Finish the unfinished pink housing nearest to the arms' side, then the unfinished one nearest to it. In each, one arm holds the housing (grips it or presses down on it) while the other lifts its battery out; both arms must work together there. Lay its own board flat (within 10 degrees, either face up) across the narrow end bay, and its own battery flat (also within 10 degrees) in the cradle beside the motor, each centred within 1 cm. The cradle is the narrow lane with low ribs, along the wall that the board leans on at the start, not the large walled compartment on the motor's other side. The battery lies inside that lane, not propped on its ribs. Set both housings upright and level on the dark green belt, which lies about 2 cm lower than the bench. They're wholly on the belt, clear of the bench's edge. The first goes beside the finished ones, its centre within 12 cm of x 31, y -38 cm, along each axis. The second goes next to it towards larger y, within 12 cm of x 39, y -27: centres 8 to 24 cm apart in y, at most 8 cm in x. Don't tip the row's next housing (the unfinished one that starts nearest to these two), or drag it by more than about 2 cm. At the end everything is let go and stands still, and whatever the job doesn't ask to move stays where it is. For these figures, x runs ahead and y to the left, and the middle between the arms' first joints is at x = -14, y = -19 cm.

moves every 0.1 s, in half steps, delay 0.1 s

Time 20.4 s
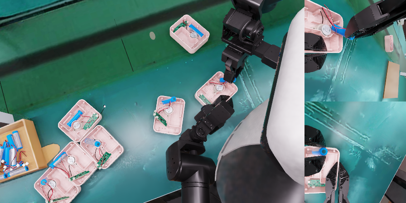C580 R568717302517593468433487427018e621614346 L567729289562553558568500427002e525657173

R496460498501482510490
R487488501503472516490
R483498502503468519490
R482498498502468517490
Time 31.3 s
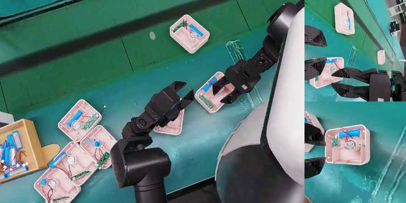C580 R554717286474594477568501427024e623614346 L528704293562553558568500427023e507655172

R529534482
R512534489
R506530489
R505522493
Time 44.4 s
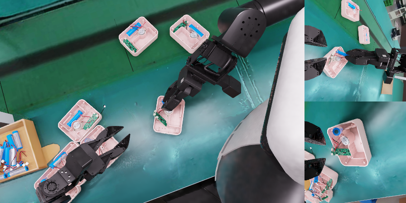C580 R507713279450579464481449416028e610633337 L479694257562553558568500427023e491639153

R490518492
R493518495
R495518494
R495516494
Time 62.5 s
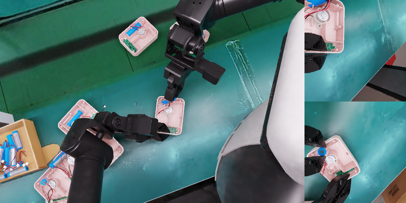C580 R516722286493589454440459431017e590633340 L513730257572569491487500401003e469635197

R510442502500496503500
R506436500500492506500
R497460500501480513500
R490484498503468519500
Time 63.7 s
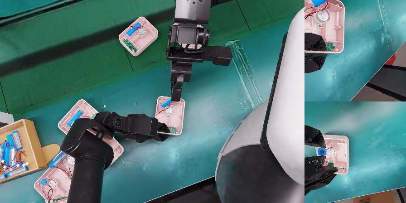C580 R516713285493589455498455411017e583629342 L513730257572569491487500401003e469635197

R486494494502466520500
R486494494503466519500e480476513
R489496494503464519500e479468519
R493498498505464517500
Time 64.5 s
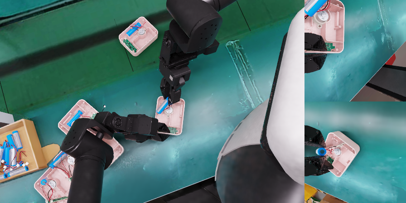C580 R511713282492589454556466425017e577622346 L513730257572569491487500401003e469635197

R494500497505466517500
R496500496505464517500
R497500497505464517500
R497500497503466516500
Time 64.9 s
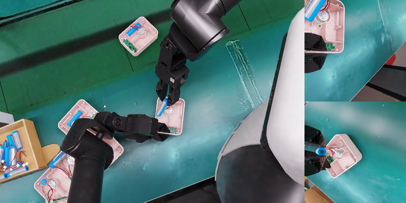C580 R509713282492589455577477441017e575618348 L513730257572569491487500401003e469635197

R497500497503466516500
R496502496502466517500
R496502496502466517500
R497502500505466517500e487476506
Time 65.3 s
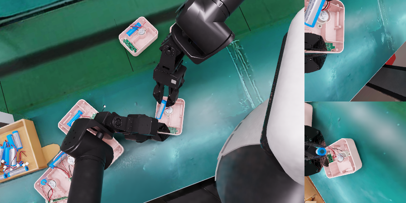C580 R508714280492589454591488460017e574614349 L513730257572569491487500401003e469635197

R496502501505466517500e487476506
R494502500505466514500
R497502500504480507500
hold
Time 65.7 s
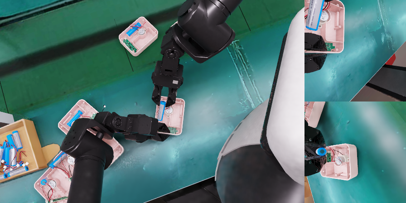C580 R507714280492589455598499482017e572611350 L513730257572569491487500401003e469635197

hold
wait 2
R499520501
R500542503
R504552502
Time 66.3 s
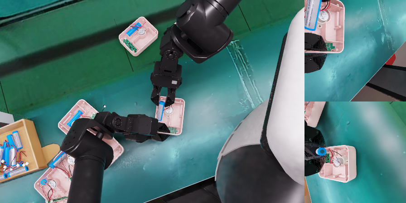C580 R506716280492589455599500483017e571612350 L513730257572569491487500401003e469635197

R504548499
R502534496
R502522493
R500510494
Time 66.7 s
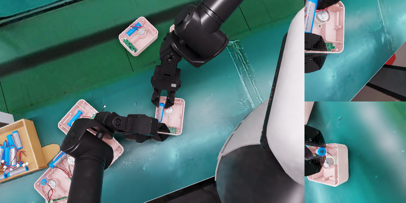C580 R507724280493589456599500483017e570615348 L513730257572569491487500401003e469635197

R500504497e493494501
R500500500500500500514e494490503
R503498500500500500507
hold
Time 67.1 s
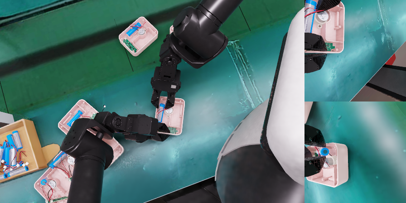C580 R507725280493589455599500483024e568615347 L513730257572569491487500401003e469635197

hold
R500480500
R500460500
R497430500
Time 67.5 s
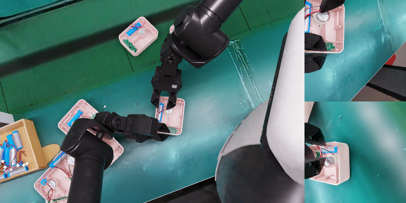C580 R507722279493589455599499483024e569613349 L513730257572569491487500401003e469635197

R494410500
R492440500
R493478501
hold
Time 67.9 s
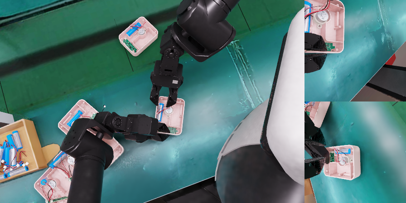C580 R506710279493589455599500483024e570608351 L513730257572569491487500401003e469635196

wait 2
L491482502500494500498
L481464503500488500498
L460464507501474499498
L446476509501466499498
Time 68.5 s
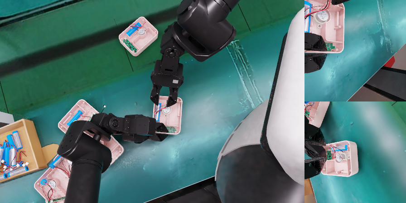C580 R507710280493589455599500483024e571608351 L511726258572569496494500400003e467633192

L441486510500462500498
L450488516500462500498
L456490523500462500498
L458492528500462500498
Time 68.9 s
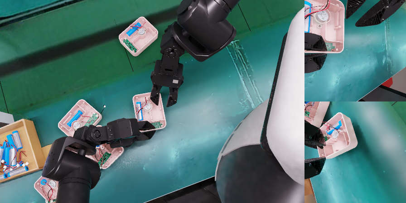C580 R507710280493589455599500483024e571608351 L499723261570569515521500402003e465630183

L459494532501462499498
L459496535501462499498
L463498539500462500498
L465498545500462500498
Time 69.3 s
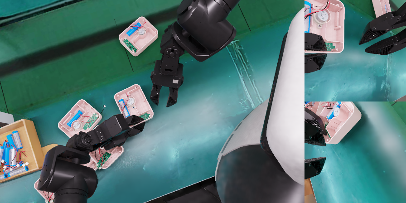C580 R507710280493589455599500483024e571608351 L490723268563569534548500412003e465628177

L469496549501464499498
L469496552501464499498
L470496559500462500498
L474494564500462500498
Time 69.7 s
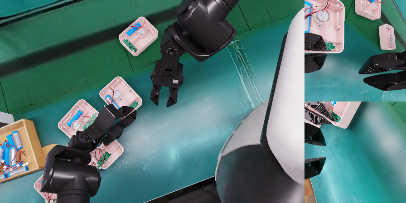C580 R507710280493589455599500483024e571608351 L482723279551570550571500429003e466629176

L482492570503466497498
L481494571503466497498
L489496545501480499498
L491494546503480500498
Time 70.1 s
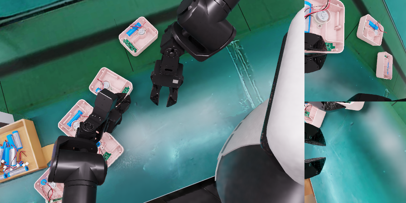C580 R507710280493589455599500483024e571608351 L477723291537570562586500449003e467632179

L483496561500468500498
L495492548501480499498
L496492552504480499498
L480502561501470499498
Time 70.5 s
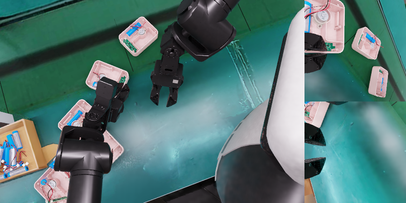C580 R507710280493589455599500483024e571608351 L474723301525570567594500465003e469635183

L492498551501478499498
L490496555501478499498
L483504561501472499498
L491500559501478499498
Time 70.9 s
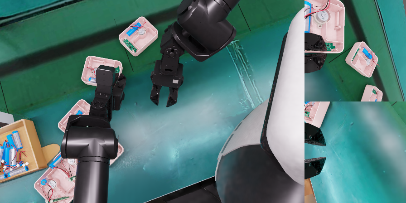C580 R507710280493589455599500483024e571608351 L470724311512570571599500483003e472639190

L493502555501480499498
L487506555501478499498
L493504552501480499498
L495502539501484499498
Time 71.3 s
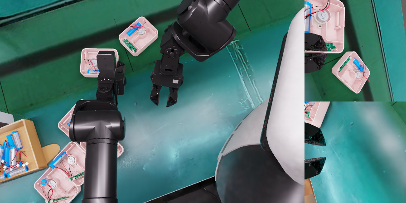C580 R507710280493589455599500483024e571608351 L467725322500570572600501499003e477642199

L494506529501488499498
L495510524501490499498
L496510520500492500498
L499508517500494500498
